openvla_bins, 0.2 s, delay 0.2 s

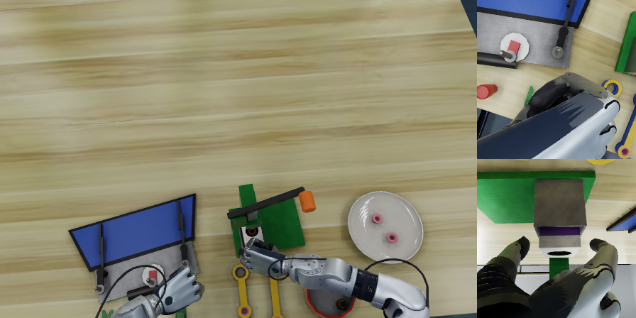R 44 207 925, -12 -37 92, -98 16 -7, 58, tips 17 60 138, 18 132 135, -1 78 86, -15 79 84, -29 84 78. L -114 282 859, -4 15 99, 91 -41 10, 28, tips -6 79 133, -8 120 132, 4 82 83, 18 84 81, 32 88 73. Camera 1030, -2 -43 -90

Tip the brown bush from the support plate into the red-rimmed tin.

127 127 132 129 127 129 172 128 128 128 128 128 128 128 128 128 128 128 128 128 128 128 128 128 128 128 128 128 88 128 128 128 128 128 128 128 128 128 128 128 128 128 128 128
